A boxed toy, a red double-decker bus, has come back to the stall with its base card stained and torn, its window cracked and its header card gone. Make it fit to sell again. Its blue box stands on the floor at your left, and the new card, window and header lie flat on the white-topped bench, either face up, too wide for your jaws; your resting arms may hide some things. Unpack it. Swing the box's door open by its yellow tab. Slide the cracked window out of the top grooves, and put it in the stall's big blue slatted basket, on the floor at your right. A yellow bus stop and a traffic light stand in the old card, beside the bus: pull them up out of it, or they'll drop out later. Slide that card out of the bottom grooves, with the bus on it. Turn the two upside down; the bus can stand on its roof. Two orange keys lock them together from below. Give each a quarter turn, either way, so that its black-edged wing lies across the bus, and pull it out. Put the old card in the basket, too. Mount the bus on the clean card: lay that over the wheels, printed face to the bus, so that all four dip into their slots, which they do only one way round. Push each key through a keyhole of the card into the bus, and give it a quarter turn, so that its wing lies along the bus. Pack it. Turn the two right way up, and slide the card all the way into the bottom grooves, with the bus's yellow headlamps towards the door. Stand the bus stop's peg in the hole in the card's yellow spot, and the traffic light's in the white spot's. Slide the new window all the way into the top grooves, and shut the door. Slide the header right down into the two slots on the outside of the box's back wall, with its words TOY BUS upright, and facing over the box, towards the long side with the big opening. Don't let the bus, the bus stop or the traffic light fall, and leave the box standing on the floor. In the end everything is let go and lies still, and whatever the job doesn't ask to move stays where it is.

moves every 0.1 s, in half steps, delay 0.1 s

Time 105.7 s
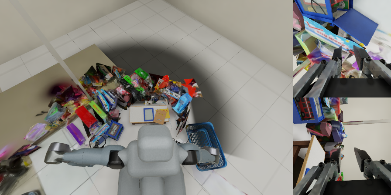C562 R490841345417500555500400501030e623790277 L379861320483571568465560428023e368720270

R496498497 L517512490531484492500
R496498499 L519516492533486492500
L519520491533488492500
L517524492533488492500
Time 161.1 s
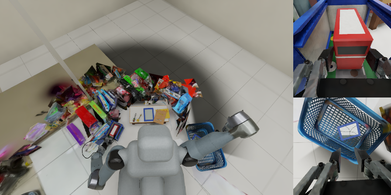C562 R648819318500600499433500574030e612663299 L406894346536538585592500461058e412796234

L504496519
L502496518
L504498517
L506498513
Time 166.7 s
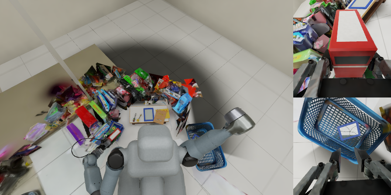C562 R648819318500600499433500574030e610663303 L419839330538553576560548436050e428768196

L546470534510514517490e489500505
L551474537509518525490e485500506
L549474529508516515490
Re494500511 L546474532512514516490
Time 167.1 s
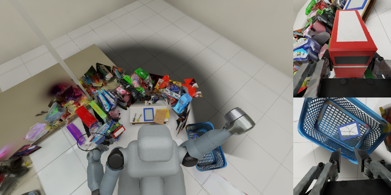C562 R648819318500600499433500574030e610663304 L428834336539554574546559433050e427770197

Re494502511 L548480535513518526490
L561472541517520526490
L557474538521520525490
L556478532523520523490e497510508
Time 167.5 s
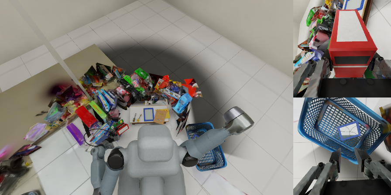C562 R648819318500600499433500574030e609663305 L436832343537555575523573435050e427773199

L551484529523520523490e493506507
L549490523523520523490
L546492520523520521490
L544492520526518520490e487498504
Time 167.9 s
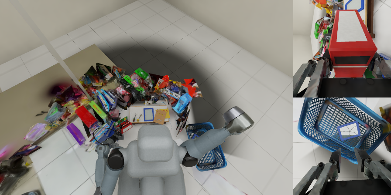C562 R648819318500600499433500574030e609663305 L444830348537550578499585447050e427774200

L540494519525518522490e475494507
L543502512523518521490
L543500514523518521490
L542498518523518521490e476504515
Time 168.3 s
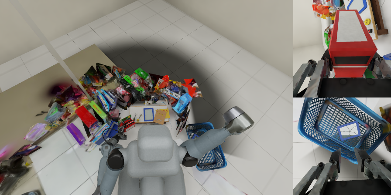C562 R648819318500600499433500574030e609663305 L451830351539542582477591465050e424775202

L540496518523518521490e467504518
R488498529502498500495 L537498513520516517490
R476496555504498499495e481496522 L529500510516512514490
R470494571506496499494e476496525 L525498511516512514490
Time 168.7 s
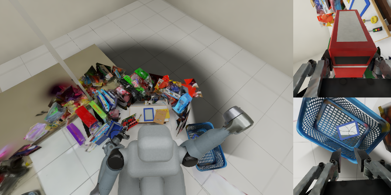C562 R646818323500600501433499575027e608663306 L457829354542536583460590482050e420776205

R480498542 L519498507511508508490
R478500541502496498495 L519498507511508508490
R472498555504496499500 L523500509515510512490
R464496570506494499500 L525498511517512512490
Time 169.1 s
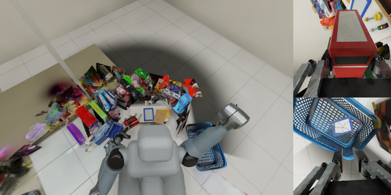C562 R641818334501600504432498573021e604662310 L461830356545532583451587494050e419778207

R478498541 L517498506509508507490
R472500541502496500500 L518500504509508507490
R465500552504498501500 L521500507515512510490
R457498565506496501500 L525502507517514510490
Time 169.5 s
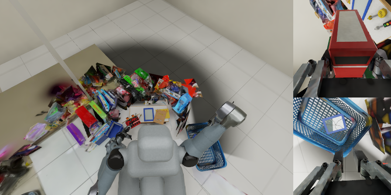C562 R635817344501600507431496572021e601662313 L464830357549528583444583505050e416779209

R474498541 L516502504511508508490
R469500538502498500500 L516502502511510508490
R457502547504500501500 L520502505515514510490
R446502555 L521506507517514510490
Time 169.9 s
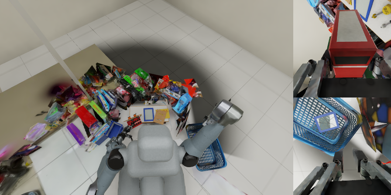C562 R629817354501599510430494572021e599662316 L467830358554524581439577518050e413781213

R463502531502498502500 L516504502511508506490
R461502531501500504500 L516506500510510503490
R452502538503502504500 L518504500515514508490
R439502548 L518508502517516510490
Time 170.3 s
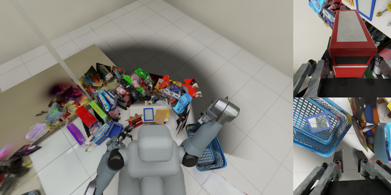C562 R620817361499599512431491572021e596662319 L470832359559519579436571530050e411783217

R460502529 L514506502509510505490
R456504524501500504500 L514506502510510503490
R448504529 L518506498515514506490
R434504538501500504500 L518510500517516508490
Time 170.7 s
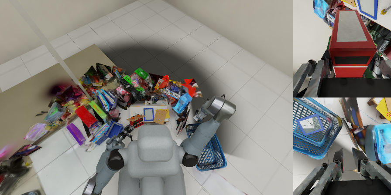C562 R611818368498599513433489573021e593663321 L473833359565515575436564542050e408784221

R455504522e497504508 L512506500509510505490e483506524
R455504518499500504500e499504506 L512506502511510506490e483506524
R440504522499504508500 L518508498515516506490
R428504529499502508500 L518512498515518508490
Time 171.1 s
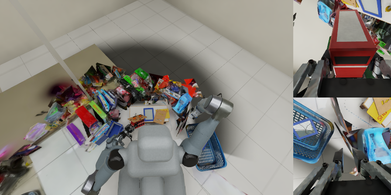C562 R600819373494599513434486574021e590664324 L476835359571512569438556555050e405786226

R453504518 L510508501509510505490
R452504514499500504500 L512506502512510504490
R440504514499504506500 L518506498515516506490
R425504516497502508500e501508508 L518510500517516508490
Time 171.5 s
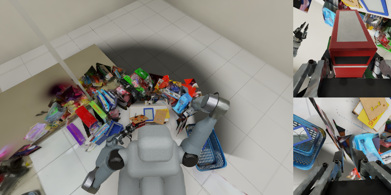C562 R589819377491599513437484576021e588665326 L478837358577509563441547565050e404788231

R451504507497500506500e512508502 L510506501511510506490
R448502509499502508500 L512506500509510505490
R436502508497504508500 L516508498515514508490
R424502508495502507500 L518508500517516508490
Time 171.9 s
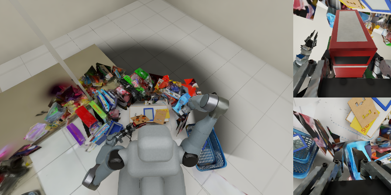C562 R577820378486598511440483578021e588666328 L481838358582508557444537575050e403791236

R451502505497500506500e509508505 L512506502510510503490
R451502503497502506500e518510502 L512506502510510503490
R436500499495504509500 L516508498515516508490
R419498501494502511500 L518508500517518508490
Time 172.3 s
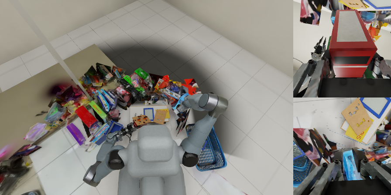C562 R565821378482598508442482580021e587667330 L483840358587507550450527583050e403793241

R449500501495502505500 L512504502511510506490
R450500497495502505500 L512508502509510505490
R438498494493502509500e513514508 L516510498513514506490
R425498490492502511500e517516510 L518508502517516508490
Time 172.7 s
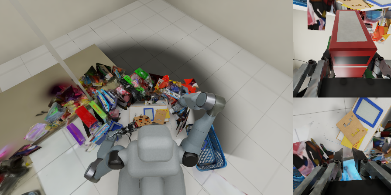C562 R554821377477597504445484582021e586669332 L485842358590507542457516589050e402795247

R450498497495502507500 L512504502511510506490
R449496491493500507500 L514504502512510504490
R437494487493502509500 L519508496513514506490e491502535
R425492484490502511500e507514511 L520508501515516508490e490502541
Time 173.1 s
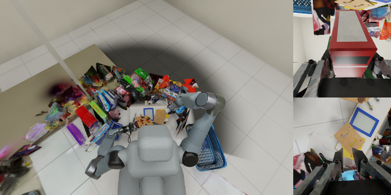C562 R542820376471596500448484584021e587671334 L488843358593508535465505594050e402796252

R453494490493502507500e513514506 L512506500511512506490
R451492489493502509500 L506500501
R440490482490502511500
R426488478490502511500 L504500499
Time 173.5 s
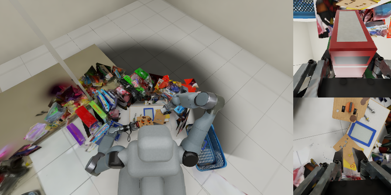C562 R531819372465594495451487586021e587673336 L489844359595509530470499595050e401796256

R452492485493500507500 L504498499
R454496486493500507500e511520512 Le489492505
R440496482491502509500e512526516 Le489492505
R431494476488502511500
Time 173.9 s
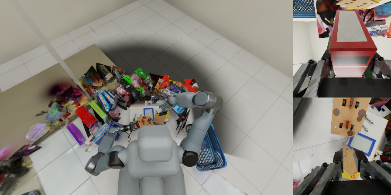C562 R520818369460591490453489588021e587676338 L489844358595509530470499595050e401796257

R454496486493500507500
R473514492
R479526493
R481528491498500502500e503530521
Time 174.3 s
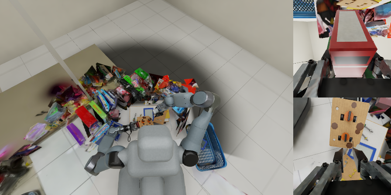C562 R513820366457589487454491588021e586680341 L489844358595509530470499595050e400796257

R485522494e510530517
R486518498
R486514498
R490512499
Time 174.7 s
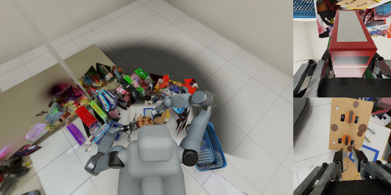C562 R510824365457589486454491589021e586684344 L489844358595509530470499595050e400796257

R490510499
R490510499e511520508 Le491494505
R490510499e513522508 Le491494505
R492506497
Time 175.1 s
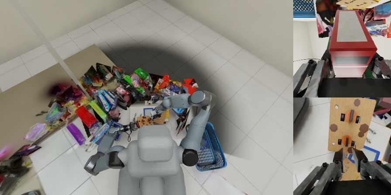C562 R509827365457589486454491588021e586686346 L489844358595509530470499595050e399795257

R496500499
hold
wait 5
R490518499494508499500
R482532496490514499500
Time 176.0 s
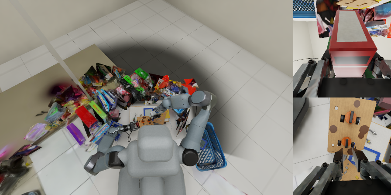C562 R508828365456589486457492590021e586689347 L489844358595509530470499595050e399795258

R485534492492512499500
R487528494496508499500
R489524494496506499500e507530511
R489520494e509530509
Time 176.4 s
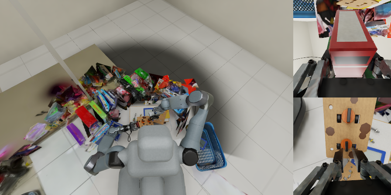C562 R505834364456589486463497593021e585693350 L489844358595509530470499595050e399795258

R489516494498504502500
R492508497
R496508497
R494512497
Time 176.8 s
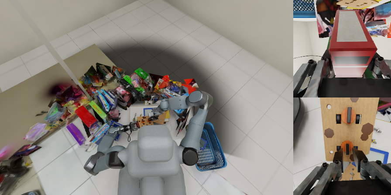C562 R504836364455588486464497593021e586697351 L489844358595509530470499595050e399795258

R492516497
R493514495e505522507
R496508497e508516503
R496502497
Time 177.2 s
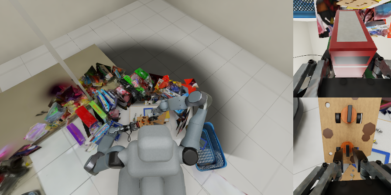C562 R503838363456588486464497593021e586699352 L489844358595509530470499595050e399795258

R498500500498500500479
R498502500498500500479
R498502500500500500489
R498502498500498500495
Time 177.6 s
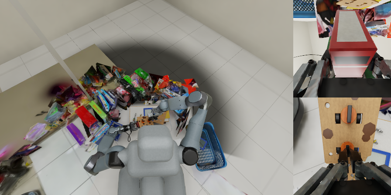C562 R503838363456588485464498593006e586700352 L489844358595509530470499595050e399795258

R498502498500498500495
R498502498500500500495
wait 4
R498500498519462507495
R498500498537424513495
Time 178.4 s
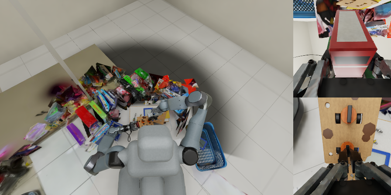C562 R502838363456588485453491588006e585699352 L489844358595509530470499595050e399795258

R500500498543412514495
R500500498543412514495e498498500
R500498498543414514495e508504499
R498498500540416516495
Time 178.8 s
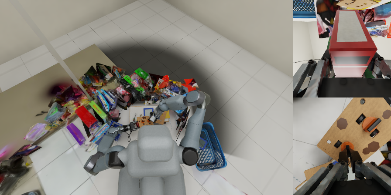C562 R502838363456589485413463533006e583698352 L489844358595509530470499595050e399795258

R500498500540414516495
R500500498540414516495
R498500498523452509495
R498500500504492503495
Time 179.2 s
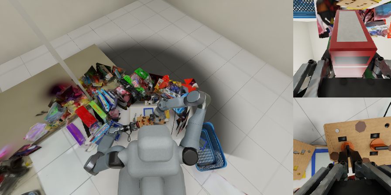C562 R503838363456589484416454473006e583698352 L489844358595509530470499595050e399795258

hold
hold
R506484501
R512470504
R526446516502500498494
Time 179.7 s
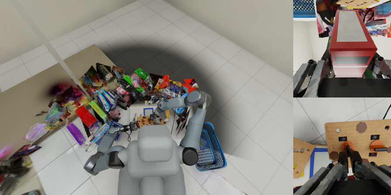C562 R504836363456588484416453474006e585696351 L490843358595508530470499595050e399795258

R535430523501502496494 L498508500
R530454550501508490494 L498508500
R523486570502512486494 L498506500
R518500575502512484494 L498504500
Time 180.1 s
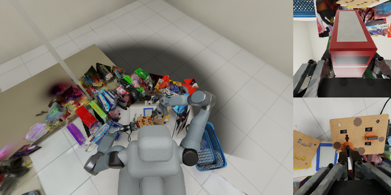C562 R509827370460591485412458478006e585690348 L490844358595508530470499595050e399795258

R520506577502514482494 L498504500
R518514577502514482494
R518518575502514482494e475526519
R519526571502514482494e483538522
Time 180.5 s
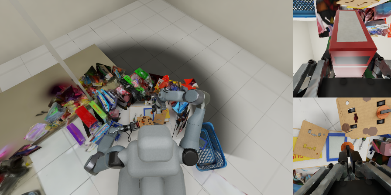C562 R512830385471595489405470487006e577691351 L489844358595509530470499595050e399795258

R513532568502514486494
R514534564502514486494
R516542561502514484494
R518548559504512484494e491564523
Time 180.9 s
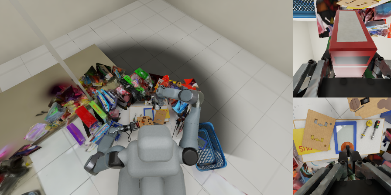C562 R514837397480598493402480497006e572699355 L489844358595509530470499595050e399795258

R519550555504512484494e503572523
R510552548502514488494
R506556545504514488494
R512558544504512486494e486572514
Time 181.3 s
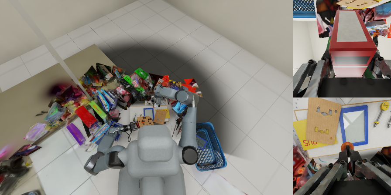C562 R517848407490599496401490505006e568712359 L489844358595509530470499595050e399795258

R519560541504510488494e496582512
R507562535503512492494
R510558532503510490494
R505538521503506494494
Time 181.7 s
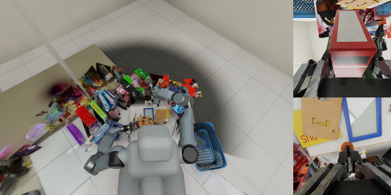C562 R519860414498600498401498512006e565725361 L489844358595509530470499595050e399795258

R509532511e508548499
R507532507e514548498
R500534500
R502526502
